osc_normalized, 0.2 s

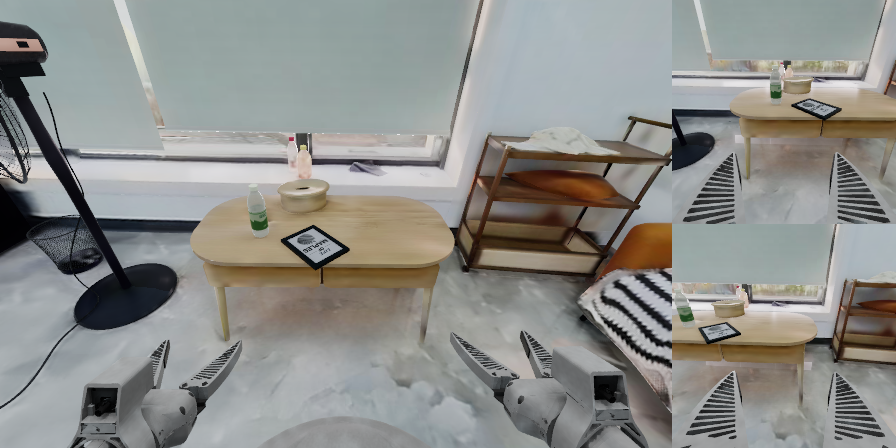R 335 -261 161, 93 0 -36, 1 -100 1, 119. L 332 255 150, 93 -2 -37, -2 -100 0, 119. Base. Camera 38 26 597, 84 -2 -54, -2 -100 1

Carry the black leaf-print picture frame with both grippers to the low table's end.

[0.000, 0.000, 0.000, 0.000, 0.000, 0.000, -0.98, 0.000, 0.000, 0.000, 0.000, 0.000, 0.000, -0.98, 0.063, -0.002, 0.006]
